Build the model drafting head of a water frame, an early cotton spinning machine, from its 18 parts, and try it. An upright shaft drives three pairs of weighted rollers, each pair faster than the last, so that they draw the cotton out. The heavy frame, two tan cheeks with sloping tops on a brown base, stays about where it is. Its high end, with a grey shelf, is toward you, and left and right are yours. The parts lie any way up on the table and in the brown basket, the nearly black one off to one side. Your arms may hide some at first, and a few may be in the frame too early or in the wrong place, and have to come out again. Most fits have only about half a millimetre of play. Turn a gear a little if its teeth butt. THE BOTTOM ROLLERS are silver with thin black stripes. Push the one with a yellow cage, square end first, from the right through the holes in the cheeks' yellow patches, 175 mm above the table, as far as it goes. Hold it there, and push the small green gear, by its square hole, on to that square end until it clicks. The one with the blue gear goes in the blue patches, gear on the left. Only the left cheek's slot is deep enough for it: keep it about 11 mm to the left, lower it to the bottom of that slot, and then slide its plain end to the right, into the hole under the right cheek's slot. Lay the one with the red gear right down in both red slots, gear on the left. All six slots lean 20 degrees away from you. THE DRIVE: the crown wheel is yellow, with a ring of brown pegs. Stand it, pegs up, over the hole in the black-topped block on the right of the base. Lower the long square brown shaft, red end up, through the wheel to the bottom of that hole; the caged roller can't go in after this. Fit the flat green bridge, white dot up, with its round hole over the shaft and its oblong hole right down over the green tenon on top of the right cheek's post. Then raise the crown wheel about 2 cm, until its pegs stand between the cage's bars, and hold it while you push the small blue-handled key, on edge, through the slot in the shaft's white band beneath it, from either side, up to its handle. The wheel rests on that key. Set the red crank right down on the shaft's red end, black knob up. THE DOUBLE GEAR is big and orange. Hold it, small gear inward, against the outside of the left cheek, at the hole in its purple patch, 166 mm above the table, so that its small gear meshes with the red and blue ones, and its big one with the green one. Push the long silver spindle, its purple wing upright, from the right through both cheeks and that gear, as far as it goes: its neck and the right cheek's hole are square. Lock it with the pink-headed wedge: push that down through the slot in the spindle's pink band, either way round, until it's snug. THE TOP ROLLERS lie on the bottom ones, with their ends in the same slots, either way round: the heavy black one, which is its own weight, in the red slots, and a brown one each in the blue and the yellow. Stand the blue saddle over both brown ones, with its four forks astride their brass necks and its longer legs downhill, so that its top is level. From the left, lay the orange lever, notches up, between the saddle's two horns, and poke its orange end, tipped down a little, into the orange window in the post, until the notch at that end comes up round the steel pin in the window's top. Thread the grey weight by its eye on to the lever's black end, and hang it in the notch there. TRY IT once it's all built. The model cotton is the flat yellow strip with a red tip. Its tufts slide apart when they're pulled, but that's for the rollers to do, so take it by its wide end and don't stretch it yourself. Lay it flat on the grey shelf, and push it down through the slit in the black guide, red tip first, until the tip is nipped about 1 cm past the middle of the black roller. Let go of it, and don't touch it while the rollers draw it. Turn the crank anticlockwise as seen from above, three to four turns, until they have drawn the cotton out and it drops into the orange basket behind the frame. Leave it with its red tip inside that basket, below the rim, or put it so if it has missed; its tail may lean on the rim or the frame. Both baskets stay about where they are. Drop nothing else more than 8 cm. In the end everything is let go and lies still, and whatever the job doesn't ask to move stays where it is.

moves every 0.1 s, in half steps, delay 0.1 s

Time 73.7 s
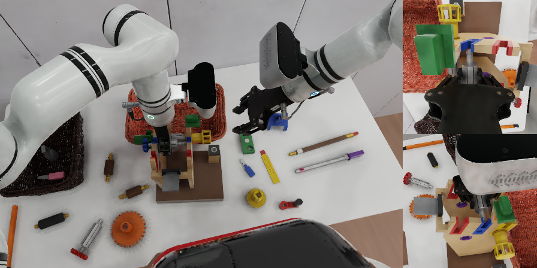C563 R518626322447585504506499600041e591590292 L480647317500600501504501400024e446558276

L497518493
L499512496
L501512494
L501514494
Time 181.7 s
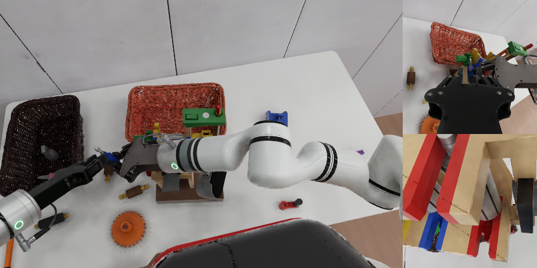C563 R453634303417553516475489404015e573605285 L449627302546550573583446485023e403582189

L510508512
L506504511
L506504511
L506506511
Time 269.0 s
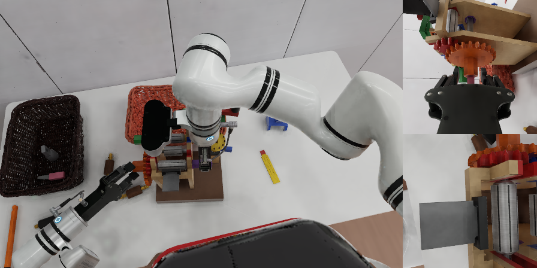C563 R501652310501600500496500600025e549579295 L459655305568508573500599488038e409602218

L489500485
L489500485
L491500486
L491502486
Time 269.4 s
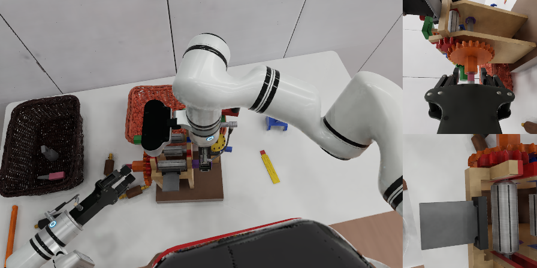C563 R501652310501600500496500600025e549579295 L457654303568508573500599489038e409601217

L492502490
L497502493
hold
hold
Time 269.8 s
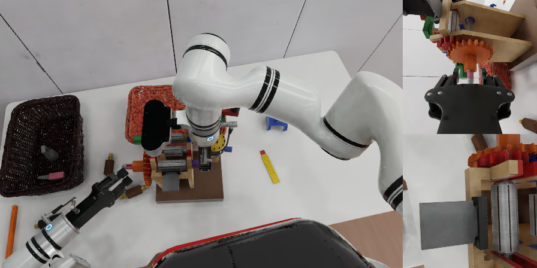C563 R501652310501600500496500600025e550580295 L456654302568509573500599488038e408601216

hold
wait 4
R511486488501504506500 L474498507488496510514
R520470474501508513500 L446496511475490519514
R533458470502512519500 L428494513472486525510
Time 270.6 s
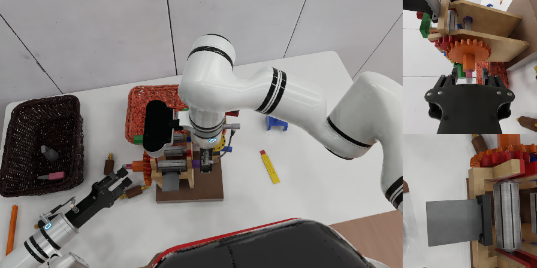C563 R502649307497600501499499600025e554581296 L452654303565519573495598480050e404595215

R539452472503514523500 L430496511472486525500
R530468484503508515500 L453496508482490515500
R531466490503508515500 L457498509484492515500
R531450488503514523500e578492507 L453502510479490520500
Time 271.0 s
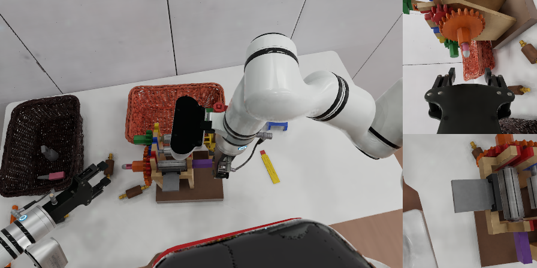C563 R508640302483599504507497600025e567584297 L442655304556538574485592463052e397579212

R532462495502512517500e572484508 L457496511484492517500
R534458505502512517500 L457498511482492517500
R533446507503514523500 L450504512477490520500
R531460509502510517500 L460496514486492515500e495454515
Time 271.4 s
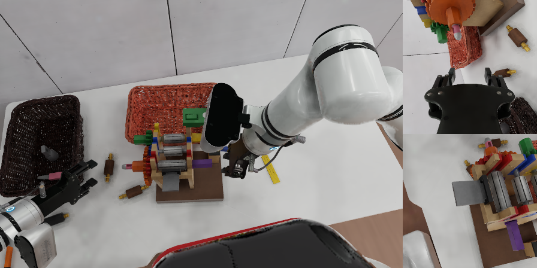C563 R514630301469595508516497599025e581583297 L432656305545556570478583448052e395568214

R531464515502510517500e570486489 L460498514486492515500
R532450521503514521500e582484481 L455504510480490518500
R534458524502514517500 L458498515484494517500
R533462528502512517500 L463496518486496517500
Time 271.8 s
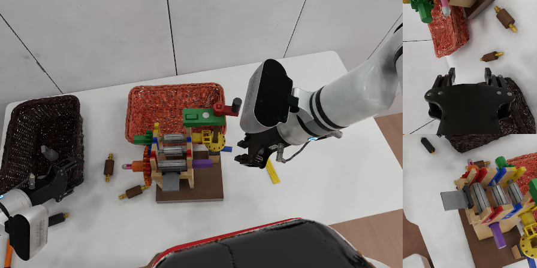C563 R520622305458590512524498597025e594582294 L423657306534568565473573437052e395558221

R533454534503512521500 L458502515482492518500
R533458536502514519500 L461498520486494517500
R518482518500508508500 L456500523484494519500e521462554
R505496505 L446506523477490522500
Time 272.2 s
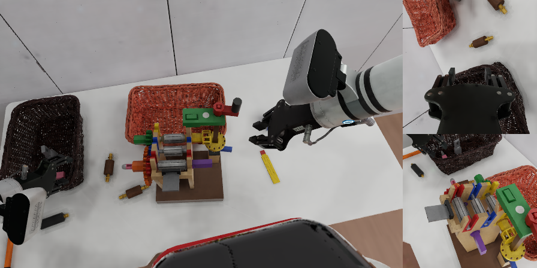C563 R526615310450585517531500595025e602582290 L415660307521581555473559424052e397550230

L438506529475494529500
L433514524470494532500
L420524521466490535500e526512567
L407526524462488541500e532524577
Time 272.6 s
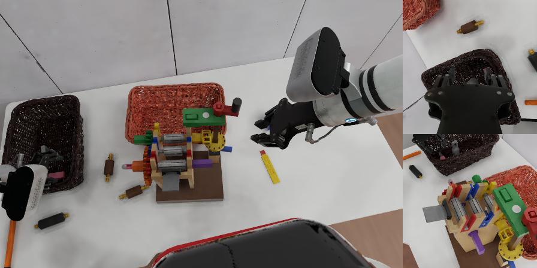C563 R526615310450585517531500595025e603582290 L406663309508591542472542414052e401549239

L410524527467490540500e536536580
L445518527477496528500
L475520513480494514500
L490510508490498506500
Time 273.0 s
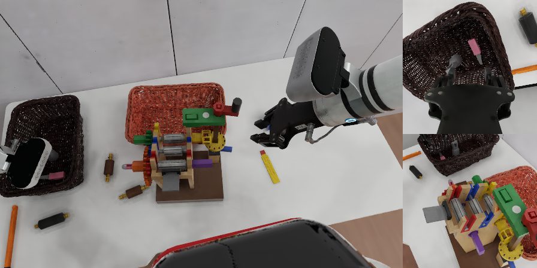C563 R525615310450585517531500595025e603582290 L390667312485596523473518405052e406554250

L494510507493498505500e506532511
L487510505490496506500e508538512
L482516500490496506500
L488514497491496504500
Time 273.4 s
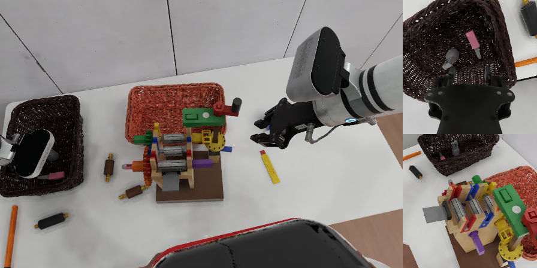C563 R525615310449585517531500595025e603582290 L387668313481597517474512404052e409560254

L493510503493496505500
L496508507495498505500
L495508505495498505500e512534511
L493508505493498505500e514540509
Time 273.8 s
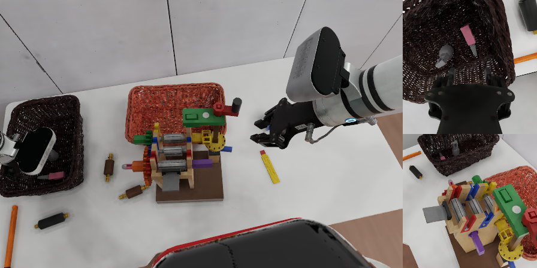C563 R525615310449585517531500595025e603582290 L385669315477596513476507403052e412564257

L495510495494498501500
L501508494
L504502499
L504502501
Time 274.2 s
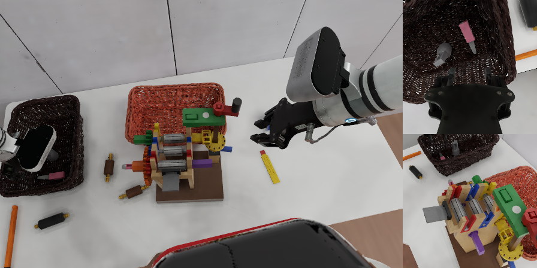C563 R525615310449585517531500595025e603582290 L383671314476596510476505403052e413568258

L504502501
L504502501
L504502501
hold
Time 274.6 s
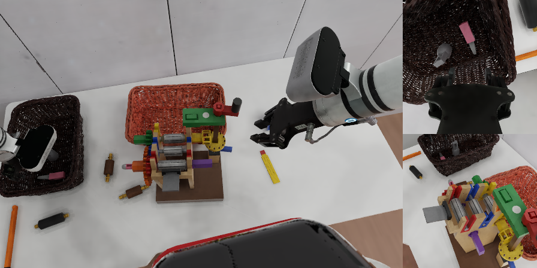C563 R525615310449585517531500595025e603582290 L384671314476597510476505403052e414569259

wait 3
L516518501
L532536505
L542550505
L538548506
